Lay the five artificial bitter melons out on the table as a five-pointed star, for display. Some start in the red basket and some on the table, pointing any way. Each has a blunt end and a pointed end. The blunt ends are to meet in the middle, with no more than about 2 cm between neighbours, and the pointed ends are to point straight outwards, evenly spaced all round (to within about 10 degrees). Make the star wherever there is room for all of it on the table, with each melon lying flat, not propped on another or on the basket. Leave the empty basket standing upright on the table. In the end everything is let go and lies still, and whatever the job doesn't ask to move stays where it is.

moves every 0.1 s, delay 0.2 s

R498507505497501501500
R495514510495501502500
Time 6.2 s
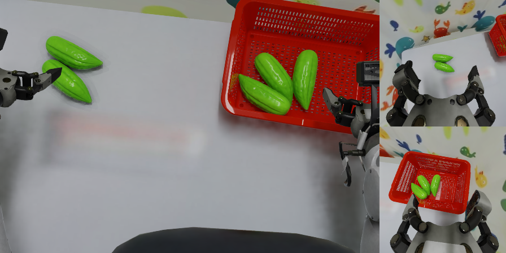C578 R576706312499558581600498503121e573701190 L428702325530558576594498465121e431697208

R489529521487504504500
R486541528479506506500
R481543534475507507500
R483543535474509506500
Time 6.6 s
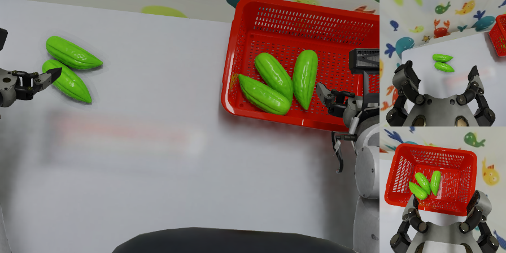C578 R574716316500570571600502498121e571701199 L428702325530558576594498465121e431697208

R483540532478508504460
R485537528481507503460
R490525517488504502461
R494512509495501501479
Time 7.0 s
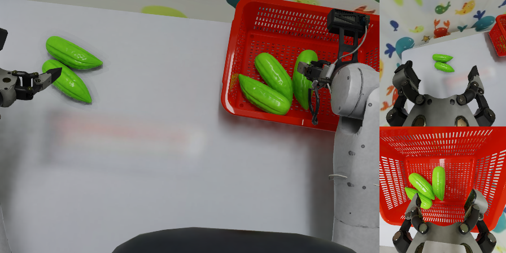C578 R569735328500590544598508484100e567696223 L428702325530558576594498465121e431697208

R498505504499501501491
R499502502e504499502
Re505499501
hold
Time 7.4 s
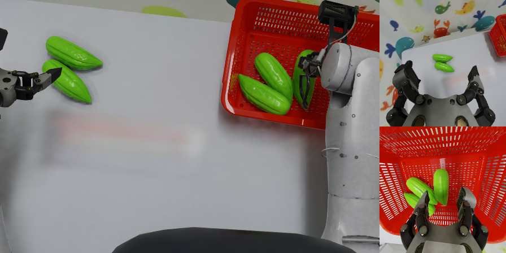C578 R567740332499593537598509480071e565693231 L428702325530558576594498465121e431697208

hold
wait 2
R500506500500500499493
R500513500500500499493
R498523499499500500495
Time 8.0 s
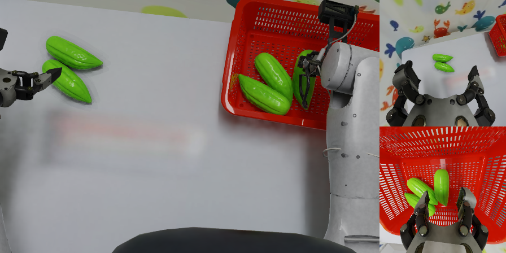C578 R567740332499593537598509480071e566693231 L428702325530558576594498465121e431697208

R497530498
R495528497
R495524498
R495515499
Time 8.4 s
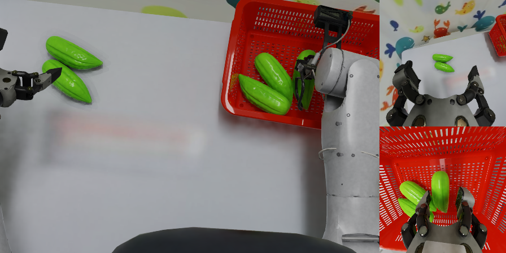C578 R567749333500593537598508480064e566693231 L428702325530558576594498465121e431697208

R497509498
R498503500500500500460
R498501500500500500460
R499500500500499500460
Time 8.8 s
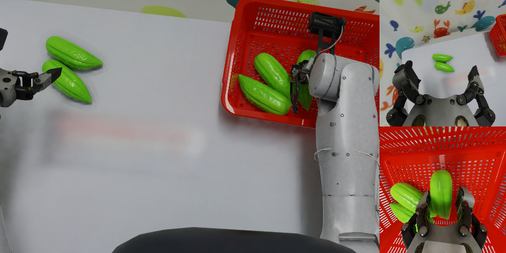C578 R566754332500593536598508480058e565693231 L428702325530558576594498465121e431697208

R499500500500499500460
R499500500500500500460
R499500500500500500460
R499491500
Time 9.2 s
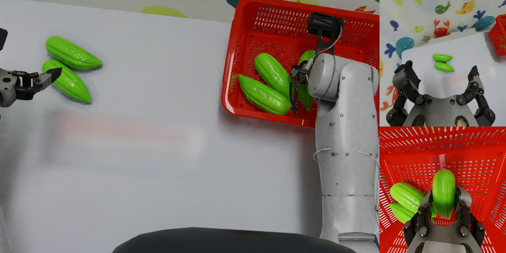C578 R566754332500593536598508480051e565693231 L428702325530558576594498465121e431697208

R499482500
R500466501506499500490
R500455501510498500490
R500465499508498500490
R499478498505498500490
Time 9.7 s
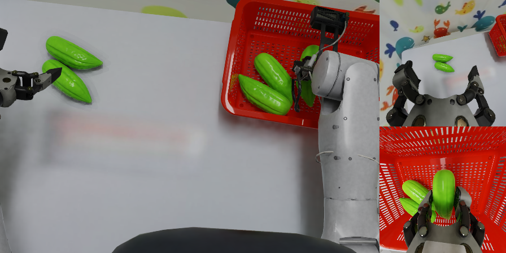C578 R565747333499592539598509481051e565693230 L428702325530558576594498465121e431697208

R499491497e508502495
R500498498e507501497
R502501499
hold
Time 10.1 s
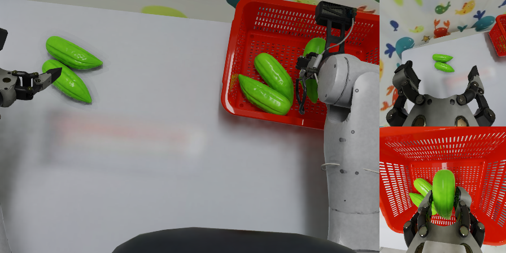C578 R565737332498589546598511484051e567695226 L428702325530558576594498465121e431697208

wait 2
R499492499503499499490 L500505500500504501500
R499483498505498499490 L501510500499508503500
R492470489507495499490 L500519500499516508500
R487462480509494499490 L502524500499524511500e451487501
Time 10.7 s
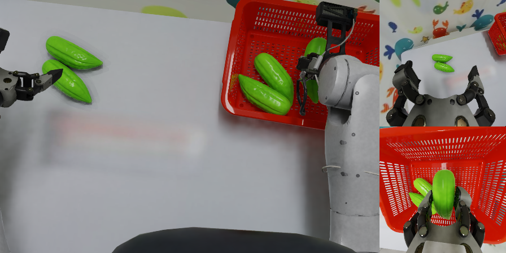C578 R565734332498588548598510485051e567696225 L429703325532558575592499461121e429696209

R475469464508491499490 L500527500499527513500e443481504
R468480451504490499490 L498528498500528515500
R463494444500488499490e509509460 L499527499501528515492
R462502444498487499490e512506463 L500522501502528514492e423446513
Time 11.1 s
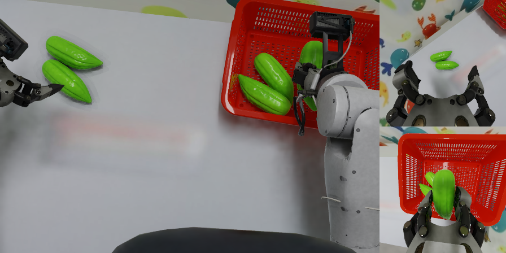C578 R557721322495582557599509496051e568699215 L430712325546564562572514432121e411690211

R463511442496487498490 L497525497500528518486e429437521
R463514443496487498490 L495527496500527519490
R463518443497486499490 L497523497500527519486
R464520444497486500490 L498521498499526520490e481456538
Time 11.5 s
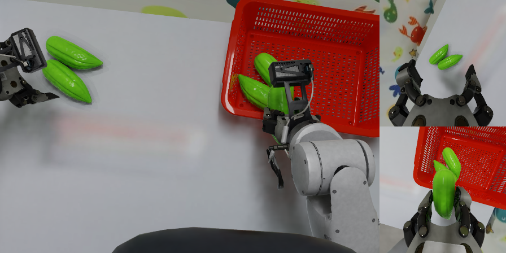C578 R541722301486584553599508513051e571701199 L431720325554572544535529411108e388673219

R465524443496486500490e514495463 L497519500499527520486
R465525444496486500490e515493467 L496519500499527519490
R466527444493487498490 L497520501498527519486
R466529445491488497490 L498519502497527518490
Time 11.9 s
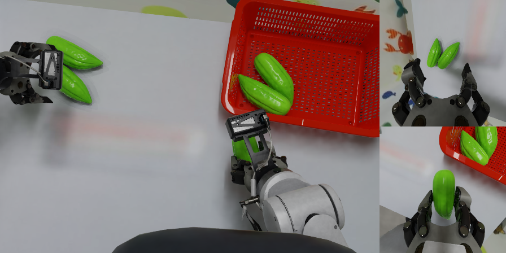C578 R527729283478585548595508530051e573701186 L431729324547584527495533406093e382658232

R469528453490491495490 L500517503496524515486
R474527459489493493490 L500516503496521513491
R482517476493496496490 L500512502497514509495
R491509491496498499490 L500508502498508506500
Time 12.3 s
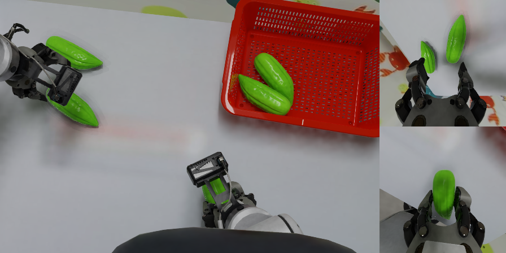C578 R513742260476592532589508544051e573699178 L430738324530595506449522417074e388650248

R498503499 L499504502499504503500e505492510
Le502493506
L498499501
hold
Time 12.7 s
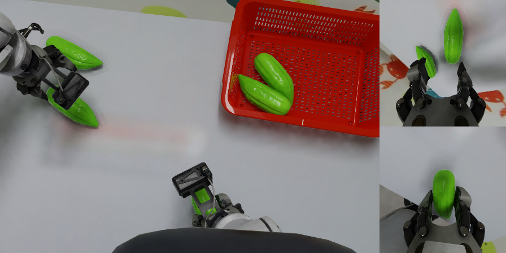C578 R509745256477594526588508547051e570700179 L431741324524597501439516423071e392649254

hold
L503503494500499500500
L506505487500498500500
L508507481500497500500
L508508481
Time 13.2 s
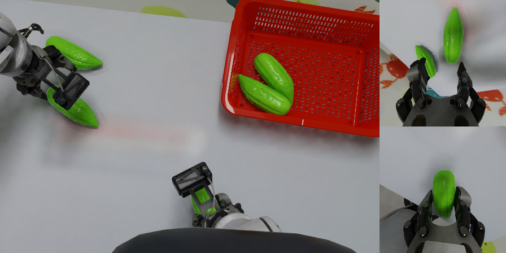C578 R509745256477594526588508547051e570700179 L431741323523597502439516422071e391648254

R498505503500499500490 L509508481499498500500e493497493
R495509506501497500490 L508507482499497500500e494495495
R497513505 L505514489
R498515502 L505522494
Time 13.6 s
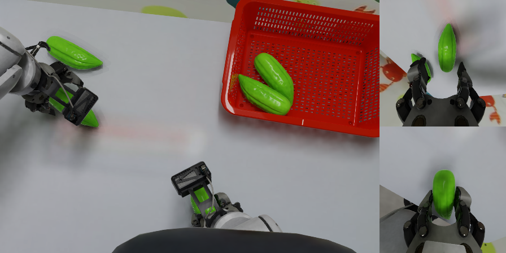C578 R508746257477594526587508548051e570700179 L434744316522597503443515420071e389650250

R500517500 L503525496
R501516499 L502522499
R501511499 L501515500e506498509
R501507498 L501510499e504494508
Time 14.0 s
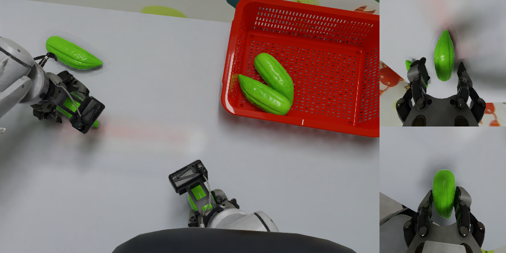C578 R507752258476594526587508549051e570700180 L436752314522597503443516419071e390651250

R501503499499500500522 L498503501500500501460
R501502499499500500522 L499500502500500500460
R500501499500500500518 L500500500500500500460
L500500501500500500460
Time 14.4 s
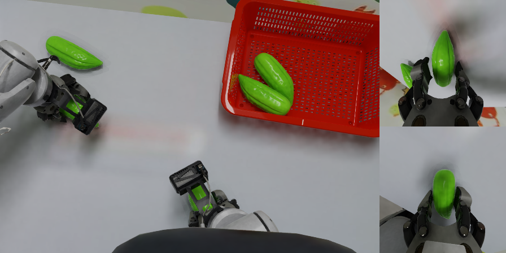C578 R508754258477594526587508549053e570700180 L436755314522597503443515419058e392651253

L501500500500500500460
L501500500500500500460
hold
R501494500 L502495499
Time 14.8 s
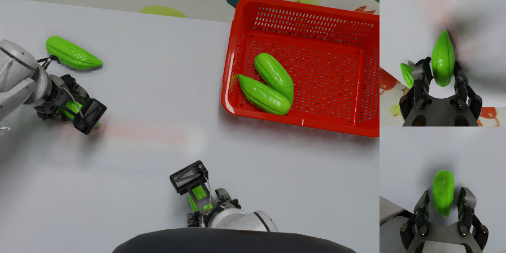C578 R508755258477594526587508549071e570700180 L436755314522597503443515419051e391651253

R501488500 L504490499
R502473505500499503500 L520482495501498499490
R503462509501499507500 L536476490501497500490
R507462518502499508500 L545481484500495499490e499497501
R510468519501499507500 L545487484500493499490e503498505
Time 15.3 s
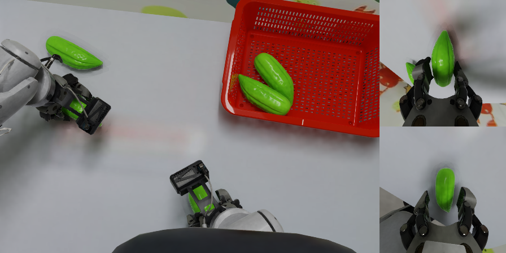C578 R508747258473593524586512550071e570700181 L440750312521598504445515418051e390650252

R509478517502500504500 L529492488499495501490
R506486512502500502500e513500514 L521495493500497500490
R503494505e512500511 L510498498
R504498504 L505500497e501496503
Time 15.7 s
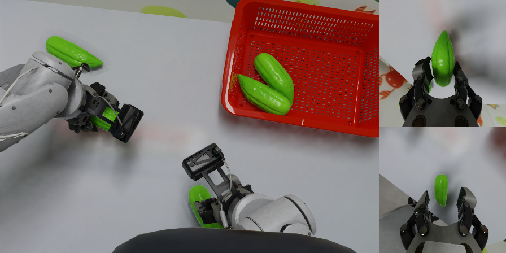C578 R510736264465590525584518551071e572701184 L454745307520598505453514413051e391650253

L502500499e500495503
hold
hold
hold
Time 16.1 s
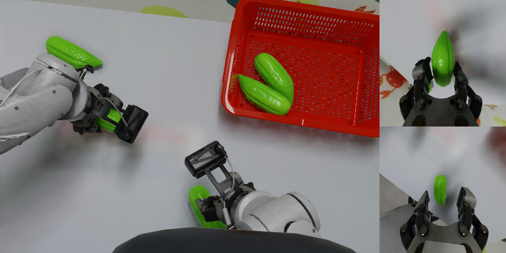C578 R511736265465590526584518551071e575700186 L456745306521598505454515413051e391649253

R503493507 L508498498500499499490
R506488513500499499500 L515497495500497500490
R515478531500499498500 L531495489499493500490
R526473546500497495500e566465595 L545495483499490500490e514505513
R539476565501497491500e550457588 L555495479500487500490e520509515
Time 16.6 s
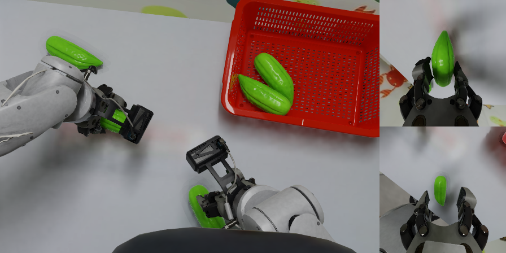C578 R511732267463590523583521551071e580699194 L459744305520598507458515411051e393650254

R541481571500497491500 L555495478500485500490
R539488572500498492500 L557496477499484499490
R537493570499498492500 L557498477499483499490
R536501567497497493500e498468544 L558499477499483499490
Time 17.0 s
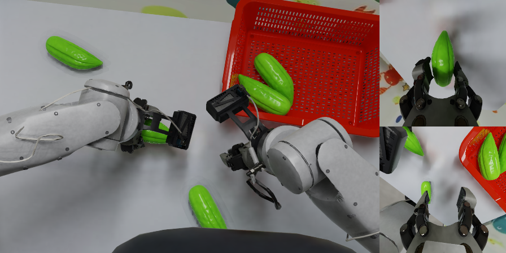C578 R525724289469593518582516556071e598685224 L480742297518598511479515403051e401654259

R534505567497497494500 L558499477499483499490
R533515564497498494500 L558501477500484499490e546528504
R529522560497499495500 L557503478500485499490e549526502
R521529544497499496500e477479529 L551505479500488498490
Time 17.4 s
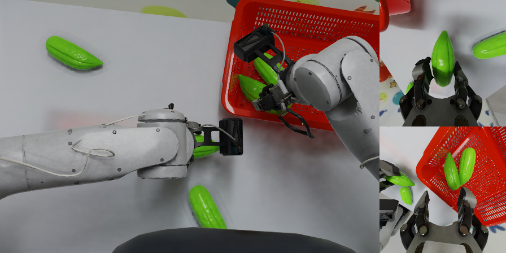C578 R541726315477597513579511560071e596674241 L502741288514598516506515401051e417663263

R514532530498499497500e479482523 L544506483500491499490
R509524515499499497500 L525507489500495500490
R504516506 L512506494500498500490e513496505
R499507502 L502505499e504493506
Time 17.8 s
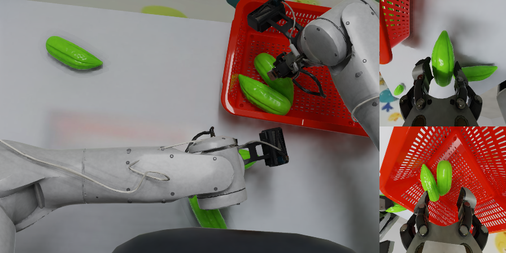C578 R549737331482598509579509561071e588668251 L520743280513597519523515404051e433671263

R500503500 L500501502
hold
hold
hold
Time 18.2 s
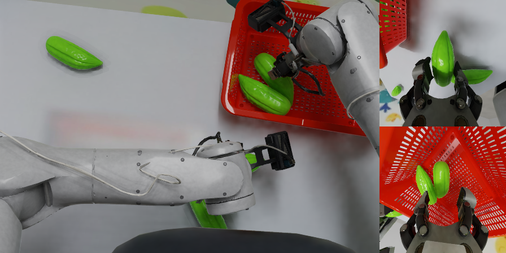C578 R550740332482598509579509561071e586667252 L522744279513597519524515404051e436670264

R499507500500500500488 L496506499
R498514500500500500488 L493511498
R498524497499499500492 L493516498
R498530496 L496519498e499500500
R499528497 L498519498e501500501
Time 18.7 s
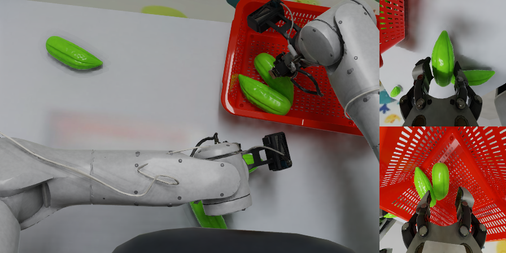C578 R550742332482598510579508561061e585668253 L521746279513597519524516404051e435670263

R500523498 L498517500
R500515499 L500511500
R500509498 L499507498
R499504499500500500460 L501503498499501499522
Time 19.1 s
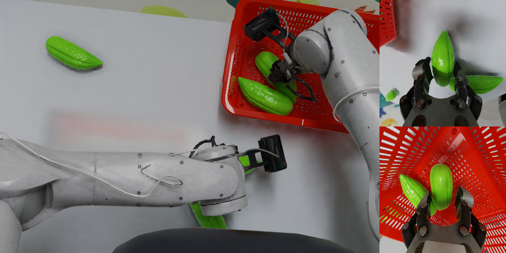C578 R549753332482598509578509562060e580669253 L520753279513597519524516404051e436671263

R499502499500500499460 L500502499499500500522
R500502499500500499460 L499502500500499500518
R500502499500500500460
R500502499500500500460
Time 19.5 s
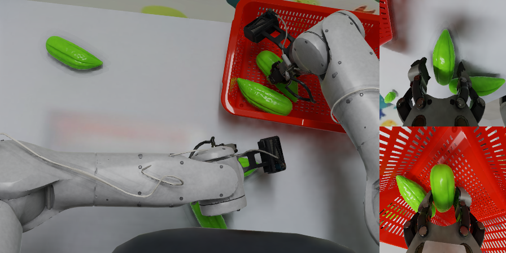C578 R549754332482598509578508562051e580669253 L520754279513597519524515404070e436671263

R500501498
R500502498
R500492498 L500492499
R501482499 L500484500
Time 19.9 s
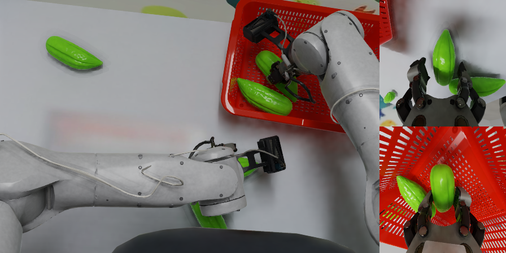C578 R549754332482598509578508562051e580669253 L520755279513597519524515404072e436671263

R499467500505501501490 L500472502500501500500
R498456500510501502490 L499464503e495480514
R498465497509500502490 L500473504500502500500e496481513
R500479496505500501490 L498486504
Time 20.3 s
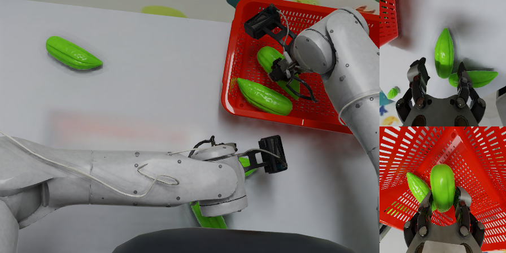C578 R549745332482598514579506561051e585669251 L520747278513598518524514404072e435669264

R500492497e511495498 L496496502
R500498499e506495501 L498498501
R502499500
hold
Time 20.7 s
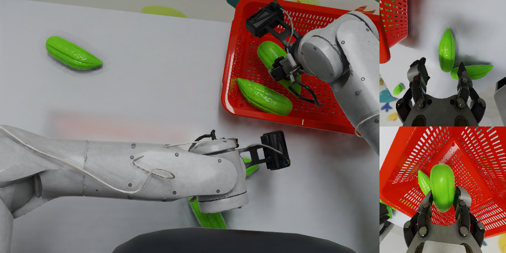C578 R548737331481596520579503562051e593669248 L520742279513597518522515404072e434665267

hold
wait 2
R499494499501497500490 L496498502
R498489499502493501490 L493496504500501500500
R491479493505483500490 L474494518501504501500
